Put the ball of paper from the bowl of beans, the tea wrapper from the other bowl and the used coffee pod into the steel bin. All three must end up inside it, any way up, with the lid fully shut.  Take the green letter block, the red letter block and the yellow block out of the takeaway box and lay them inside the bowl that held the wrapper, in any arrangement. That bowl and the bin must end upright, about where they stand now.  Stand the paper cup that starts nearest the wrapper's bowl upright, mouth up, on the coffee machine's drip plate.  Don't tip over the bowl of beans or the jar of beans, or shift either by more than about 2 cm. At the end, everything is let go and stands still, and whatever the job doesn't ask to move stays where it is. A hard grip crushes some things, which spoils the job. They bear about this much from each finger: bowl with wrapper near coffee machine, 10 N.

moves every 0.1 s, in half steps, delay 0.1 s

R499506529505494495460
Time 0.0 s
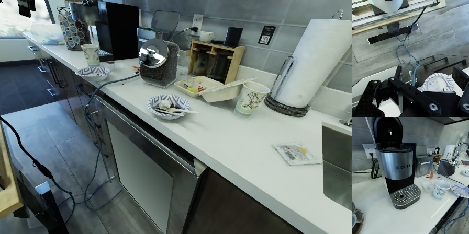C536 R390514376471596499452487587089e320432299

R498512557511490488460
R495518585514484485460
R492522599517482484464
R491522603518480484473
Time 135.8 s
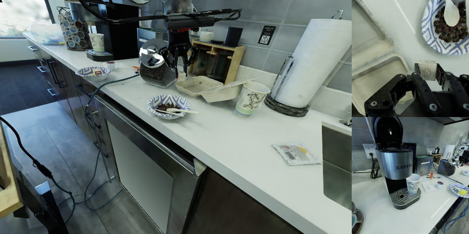C536 R506549380516599496404515476032e390446342

R401488485506554501490
R403488490504554499490
R404488496504552499490
R404488503502552500490
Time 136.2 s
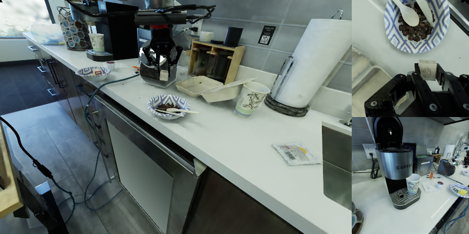C536 R491548377512599494401512505032e380439340

R405488509504550501490
R408486514502550500490
R407486516501550502490
R408486520501552502490
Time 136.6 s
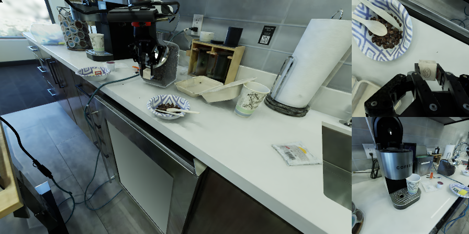C536 R476549379508599492406510531032e372434338

R409486525501552502490
R412486529501552502490
R413486536503552503490
R415486542503552503490
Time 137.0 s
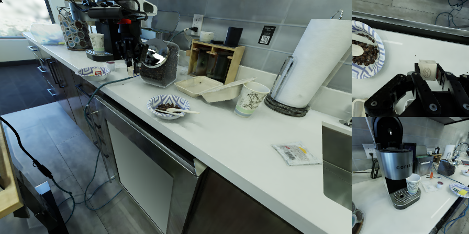C536 R462549381503599491417508556032e365431336

R417488551505554503490
R417488558505554505490
R420488564507554506490
R421490569507554506490
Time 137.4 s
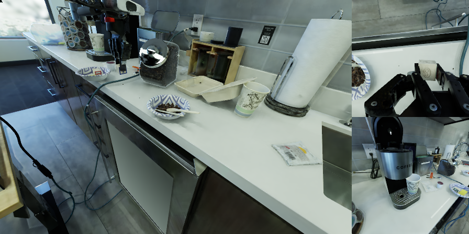C536 R449549387500600490436507576032e360429334

R426490574507554506490
R427490578506552508490
R430490581506552508490
R431490584506552508490
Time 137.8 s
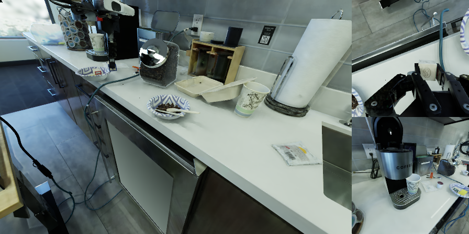C536 R437550395495600492458505591032e357429334

R431490584507552506490
R431490584506552508490
R433496584507550506490
R438500581507544506490
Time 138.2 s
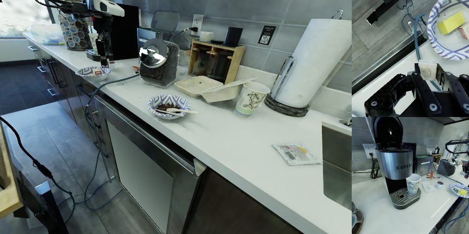C536 R426551405491599495484504599032e355429335

R457500565507532504490
R468506560507522504490
R478512556508516502490
R482516555508514502490
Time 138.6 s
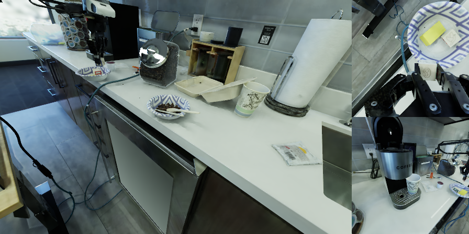C536 R418552411489599496499504600032e354429336

R484518554508512502490
R489516551508510502490
R494514548508506502490
R496514547508504502490
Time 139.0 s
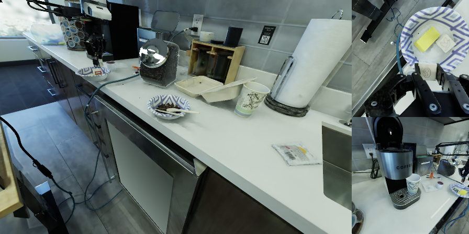C536 R415555414488599497505504600032e355429337

R499514545508502502490
R496514547508502502490
R496514547508502502490
R499510543508502502490
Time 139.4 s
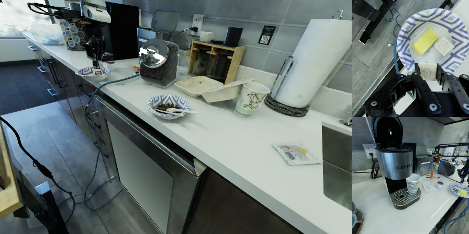C536 R413557415488599497505503600032e355429338

R502506540508502502490
R505502538506502501490
R505500536506502501490
R507500537506502500490
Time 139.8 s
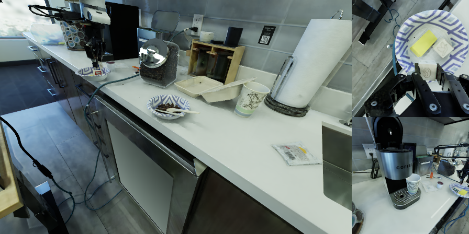C536 R412558416488599498506503600032e356429339

R507500537506502500490
R506500533506500501490
R506498524
R508498517
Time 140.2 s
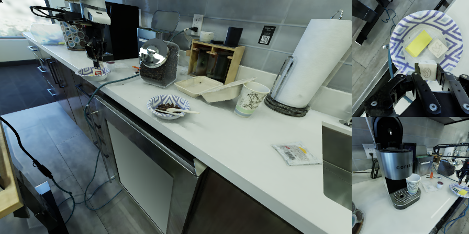C536 R412558419488599500507501600032e356430340

R506498508
hold
hold
R499498496
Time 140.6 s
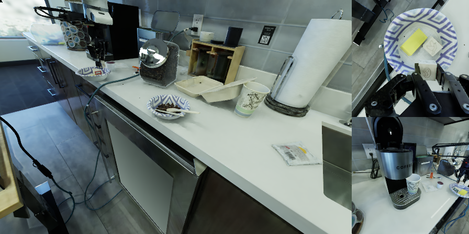C536 R413558421488599501507500600032e357430341

R497498495
R497498495
R497498495
R499498496
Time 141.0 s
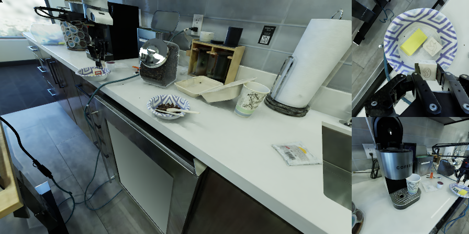C536 R413558421488599501506500600032e357430341

R500498494
R500498494
R500498494
R499498496
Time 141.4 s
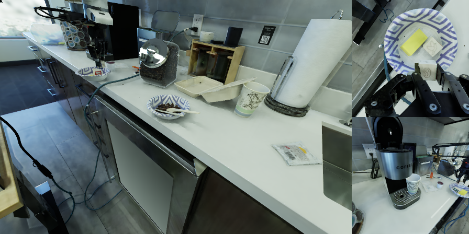C536 R413558421488599501506500600032e357430341

R499498496
R501498496
hold
hold
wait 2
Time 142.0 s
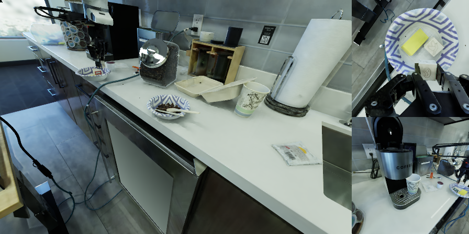C536 R413558421487599500506500600032e357430341

hold
R497512497
R497526495500496500490
R497538495
R499544498
R501544502
R505544505
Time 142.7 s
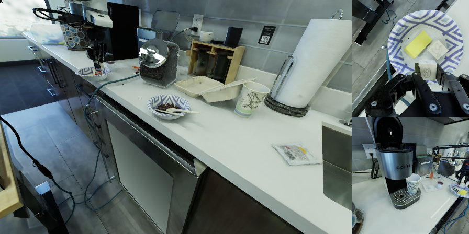C536 R412560419486599499504501600032e358431342

R504540507
R504540509
R504538509
R504534509
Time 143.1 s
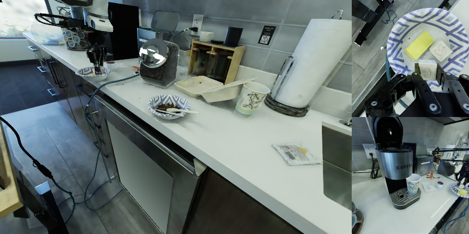C536 R412564419486599499504501600032e359431343

R504530509
R504528509
R504524509
R504520509
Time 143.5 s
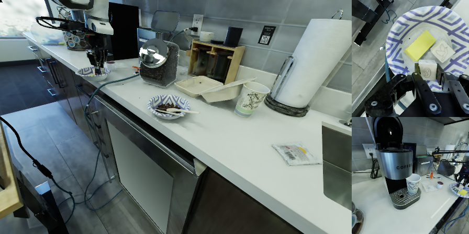C536 R412566419486599499504502600031e360432344

R504518509
R503518511
R502516509
R499512506
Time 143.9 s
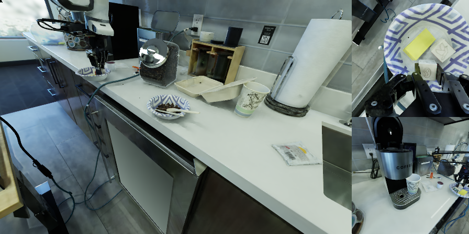C536 R413567419487599500504501600031e360432345

R497506505
R497500503
R497496503
R500496502
